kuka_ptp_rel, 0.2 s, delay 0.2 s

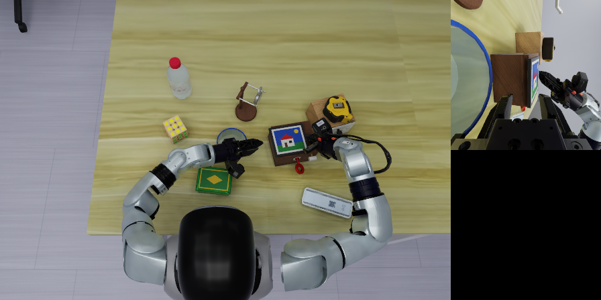R joints -35 -68 26 4 52 52 29, 349 -223 83, 56 37 -74, -56 83 -2, 0. L joints -42 20 -48 20 50 -31 -11, 317 -78 81, 32 -91 -26, 6 -25 97, 36. Camera -32 7 975, 35 0 -94, 4 -100 2

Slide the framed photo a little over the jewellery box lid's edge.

R: PTP_REL {A1 -0.17, A2 0.59, A3 -0.35, A4 -1.13, A5 0.83, A6 1.23, A7 -1.57}
L: GRIP(36.0)
